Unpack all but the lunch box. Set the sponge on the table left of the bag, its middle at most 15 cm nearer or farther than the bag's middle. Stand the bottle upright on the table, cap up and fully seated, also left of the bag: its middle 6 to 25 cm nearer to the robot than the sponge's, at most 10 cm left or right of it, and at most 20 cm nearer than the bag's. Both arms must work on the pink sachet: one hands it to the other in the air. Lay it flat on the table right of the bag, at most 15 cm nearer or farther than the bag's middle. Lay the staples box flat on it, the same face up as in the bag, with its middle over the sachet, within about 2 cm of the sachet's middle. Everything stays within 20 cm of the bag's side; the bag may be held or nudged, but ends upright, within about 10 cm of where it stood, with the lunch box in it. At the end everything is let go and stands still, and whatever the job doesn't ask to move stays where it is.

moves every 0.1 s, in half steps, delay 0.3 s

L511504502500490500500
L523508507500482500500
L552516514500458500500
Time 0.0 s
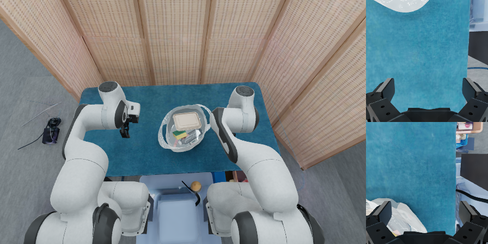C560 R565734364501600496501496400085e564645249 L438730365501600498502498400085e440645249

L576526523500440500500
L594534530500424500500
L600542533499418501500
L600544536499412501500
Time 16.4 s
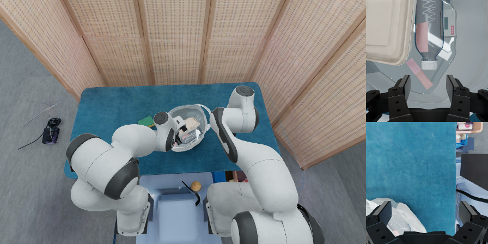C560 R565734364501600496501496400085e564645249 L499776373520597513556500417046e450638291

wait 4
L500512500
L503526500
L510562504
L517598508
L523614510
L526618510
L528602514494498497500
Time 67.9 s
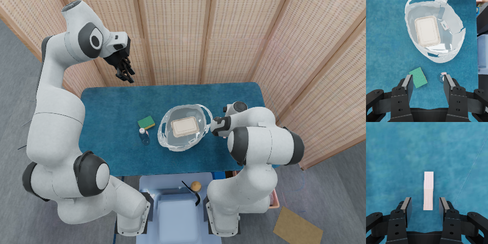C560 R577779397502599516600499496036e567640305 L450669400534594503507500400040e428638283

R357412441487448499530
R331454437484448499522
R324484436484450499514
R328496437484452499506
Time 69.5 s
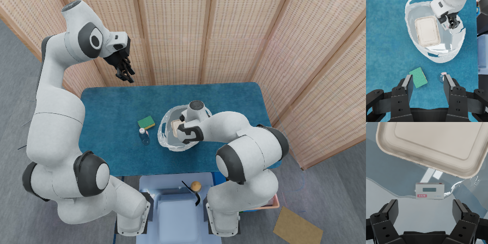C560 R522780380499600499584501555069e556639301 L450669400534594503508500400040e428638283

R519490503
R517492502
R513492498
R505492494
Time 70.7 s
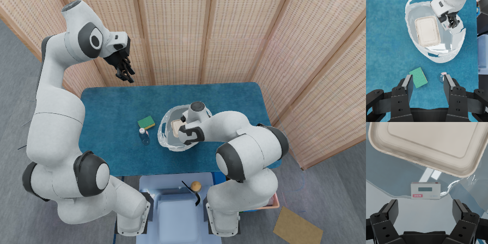C560 R524781381500600500584500555069e556640302 L450669400534594503508500400040e428638283

R497518503
R495536503
R493570505
R491602508
R491612508
R492612509
R492586509
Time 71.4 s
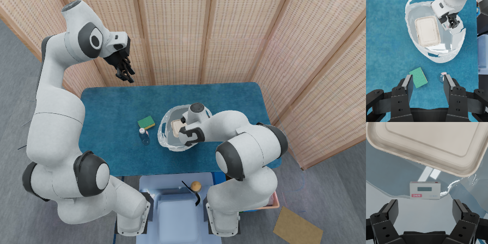C560 R524784380502600500583499556069e556640305 L450669400534594503508500400040e428638283

R489560515
R485538516
R484524518
R485516516
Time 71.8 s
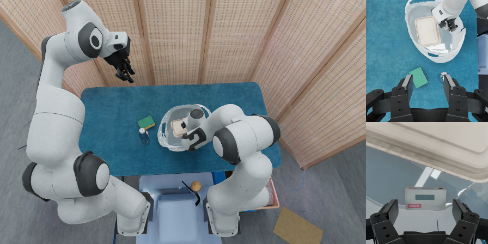C560 R525797379501600499583499556069e556645317 L450669400534594503508500400040e428638283

R488514513
R489514512
R489514512
R489514509501502501460
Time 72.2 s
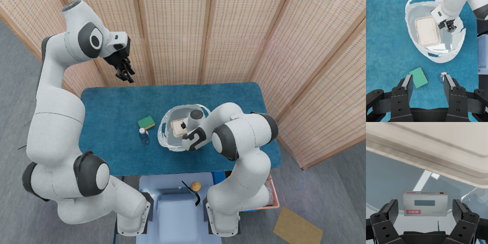C560 R524799380501600499583500556069e556646320 L450669400534594503508500400040e428638283

R492512506501500501460
R496508504500500500460
R500504503500500500460
R501502501500500500460
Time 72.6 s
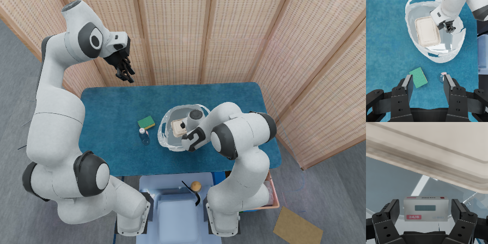C560 R523800381500600500583500555062e555647321 L450669400534594503508500400040e428638283

R501502499500500500460
R501502499500500500460
hold
hold
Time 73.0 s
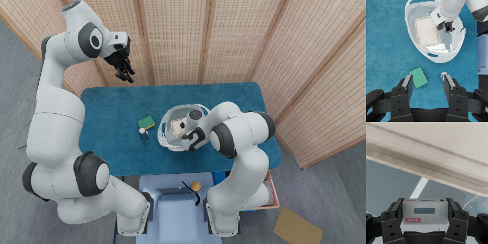C560 R523801381500600500583500555052e555647321 L450669400534594503508500400040e428638283

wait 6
R501484499
R501466499
R501420499
R500372500
R501324501
R503294500
R507282495
R509284490
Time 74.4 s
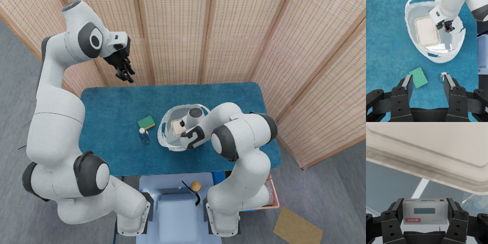C560 R522795383500600500584500554052e555645316 L450669400534594503508500400040e428638283

R542308492499506501490
R571330499497518503490
R617380508497532503490
R645420515496544504490
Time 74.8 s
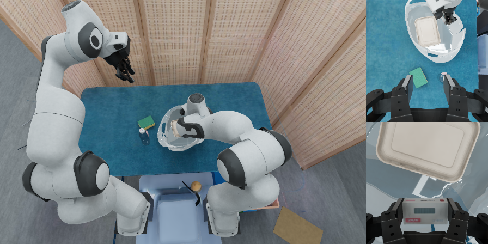C560 R522767386501600501585498553052e557638296 L450669400534594503508500400040e428638283

R658456518495550503490
R660474520493554505490
R656484521495556503490
R653488527496556502490
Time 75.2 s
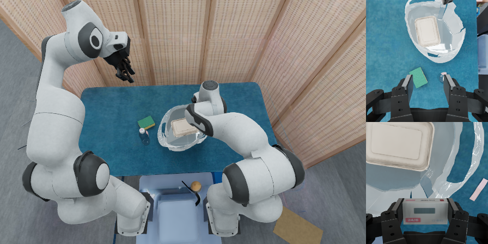C560 R539750391501600503593498537052e560637284 L450669400534594503508500400040e428638283

R637524527494550500490
R622558526494546500490
R577604518496530502490
R540638512497516500490
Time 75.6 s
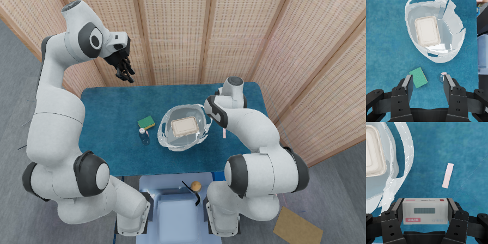C560 R565750396500600502600500509052e562637287 L450669400534594503508500400040e428638283

R509644505
R493638496
R488598495
R490562496
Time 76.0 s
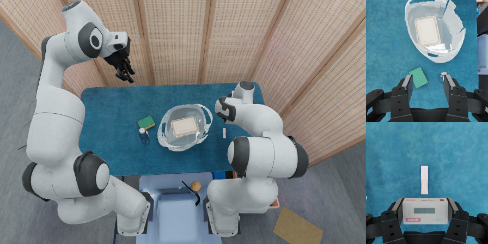C560 R580765399500600500600500492052e566639299 L450669400534594503508500400040e428638283

R490522499
R492496500
R492482500
R492478500
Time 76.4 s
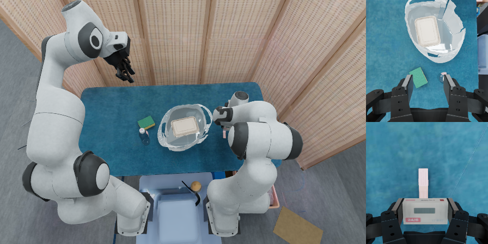C560 R580783398501600499600499492052e569643313 L450669400534594503508500400040e428638283

R493478499
R494480497
R497486495
R499494489
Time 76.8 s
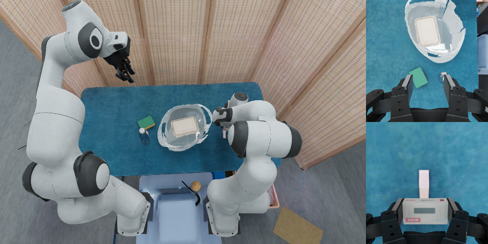C560 R579784399501600499600499492052e569643314 L450669400534594503508500400040e428638283

R501500487
R501502487
R501502493
hold
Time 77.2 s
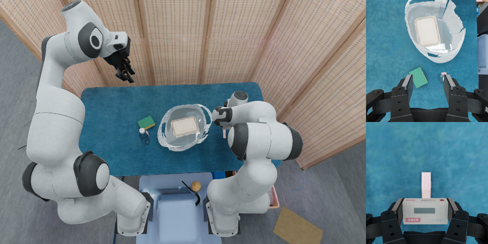C560 R579782399501600501600499492052e568642312 L450669400534594503508500400040e428638283

hold
hold
hold
R499520504
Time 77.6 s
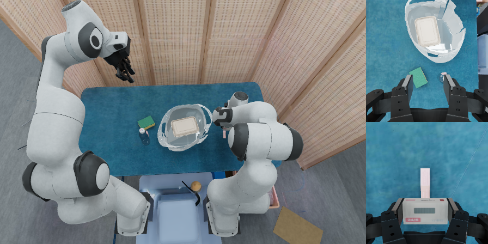C560 R579782398501600500600499492052e569642312 L450669400534594503508500400040e428638283

R499540507
R498572511
R500602518
R500608518
R501604520
R503578521
R506554524
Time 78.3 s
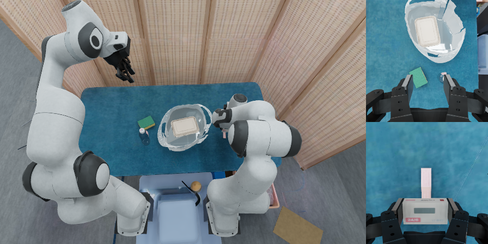C560 R578788397500600499600500492052e569644316 L450669400534594503508500400040e428638283

R507532525
R508520524
R510516522
R508514521
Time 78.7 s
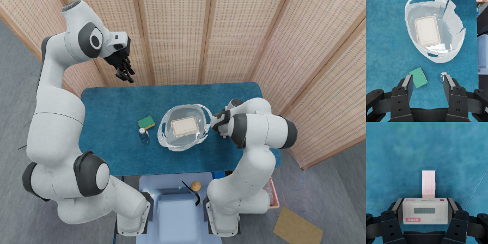C560 R578798397499600498600501492052e571648324 L450669400534594503508500400040e428638283

R507516517
R503514511
R500510506
R497504503
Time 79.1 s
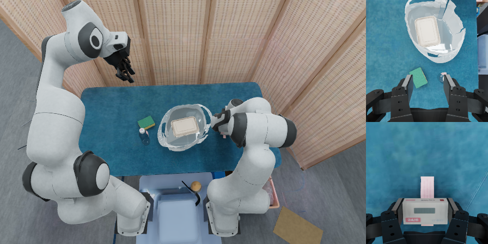C560 R578799399500600499600500492052e571649325 L450669400534594503508500400040e428638283

hold
hold
hold
hold
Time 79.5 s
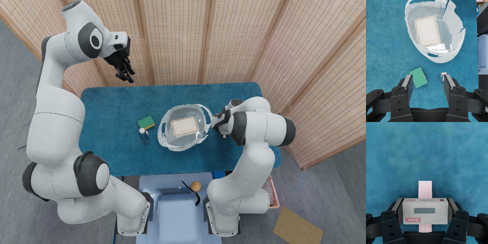C560 R579800400500600500600500492052e572650327 L450669400534594503508500400040e428638283

hold
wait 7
R500500497499500501520
R500500497499500501520
R500500497499500501520
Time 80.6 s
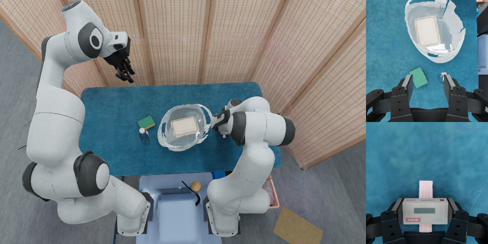C560 R579800400500600500600499492052e571650327 L450669400534594503508500400040e428638283

R500498497500500500514
R500496500501500501506
R501494501
R501494501
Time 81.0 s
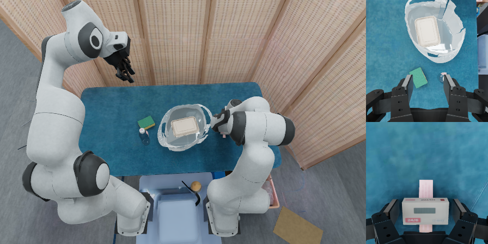C560 R579801400500600499600500492069e572651328 L450669400534594503508500400040e428638283

R501494501
R501494501
R501494501
R500494500
R497494500
R496478499
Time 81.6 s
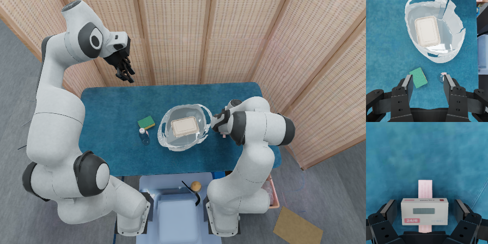C560 R579801400500600499600500492072e572651328 L450669400534594503508500400040e428638283

R497462497
R504420496
R514382491
R519364488
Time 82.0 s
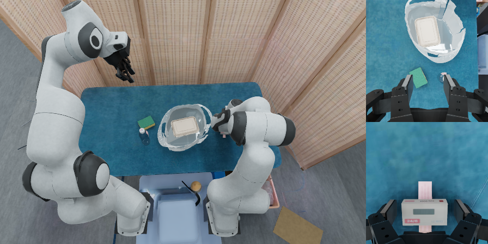C560 R579800401500600501600500492072e572650326 L450669400534594503508500400040e428638283

R522356487
R516386485
R509420484
R503460484
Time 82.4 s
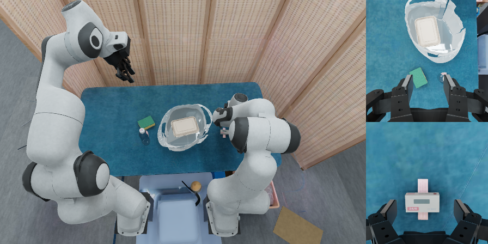C560 R581786402500600502600500492072e570645317 L450669400534594503508500400040e428638283

R499488486494500500500
R499502486493500502500
R498506487493500502500
R499504489494500500500
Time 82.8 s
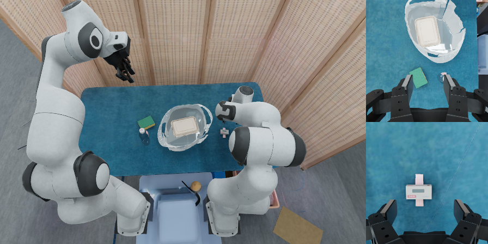C560 R583772402500600503600500492072e568641307 L450669400534594503508500400040e428638283

R500504492
R501502493
R501502496
hold
